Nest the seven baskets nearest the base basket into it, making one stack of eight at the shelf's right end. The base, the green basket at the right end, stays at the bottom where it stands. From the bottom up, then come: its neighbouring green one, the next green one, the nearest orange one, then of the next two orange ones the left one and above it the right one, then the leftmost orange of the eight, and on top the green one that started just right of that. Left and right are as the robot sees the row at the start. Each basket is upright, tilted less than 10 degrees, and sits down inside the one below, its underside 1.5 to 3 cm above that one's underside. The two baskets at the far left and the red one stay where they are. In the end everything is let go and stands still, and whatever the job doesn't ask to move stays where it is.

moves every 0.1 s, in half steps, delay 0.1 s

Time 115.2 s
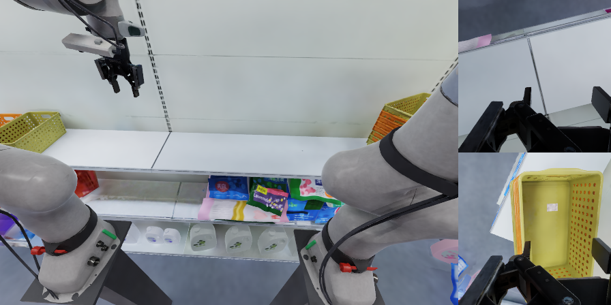C543 R677556393488598515455481587070e590492309 L413574403491600499404492526070e384495290

R481500480
R485498486
R492498492
R499500496
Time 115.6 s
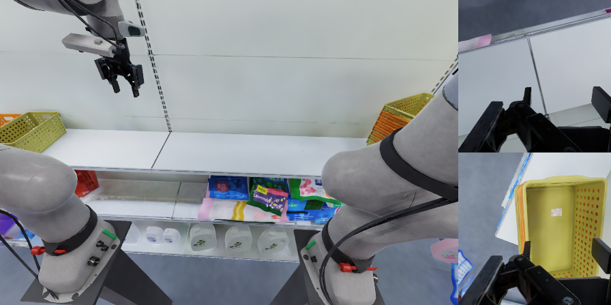C543 R674556390489599513456484588070e588491306 L413574403491600499404492526070e384495290

R504502499
R507504504
R507502506
R507502506
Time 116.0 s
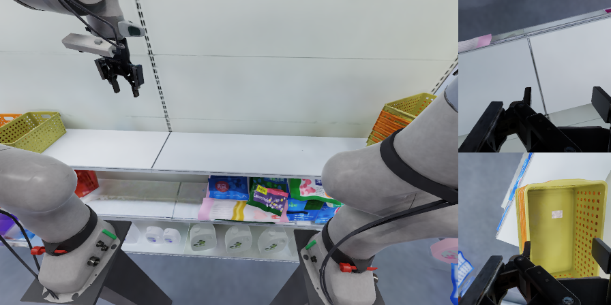C543 R673556389489598513456483588070e588491305 L413574403491600499404492526070e384495290

R507502506
R509502505
R507502504
R507502504
R505502504
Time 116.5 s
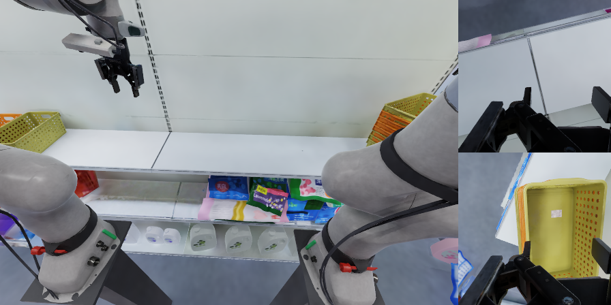C543 R674556390489598513456483588070e588491305 L413574403491600499404492526070e384495290

R505502504
R506500502
R504498501
R504496501
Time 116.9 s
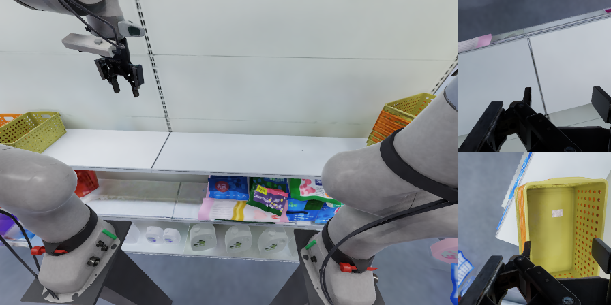C543 R674557390489599513456484588070e588491305 L413574403491600499404492526070e384495290

R502496501
R500496500
hold
hold
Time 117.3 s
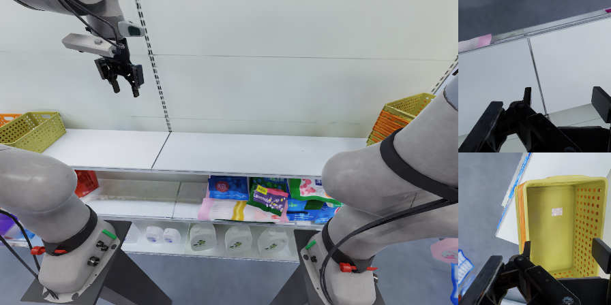C543 R674556390490599513456484588070e588491306 L413574403491600499404492526070e384495290

hold
hold
hold
hold
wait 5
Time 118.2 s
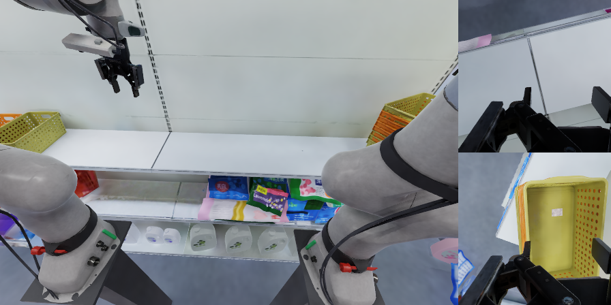C543 R674556390489599513456484588070e588491306 L413574403491600499404492526070e384495290

hold
hold
hold
hold
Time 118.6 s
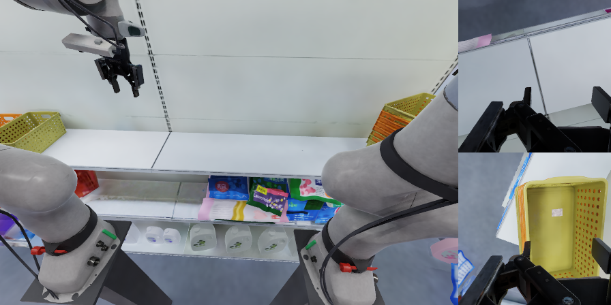C543 R674556390489599513456484588070e588491306 L413574403491600499404492526070e384495290

done
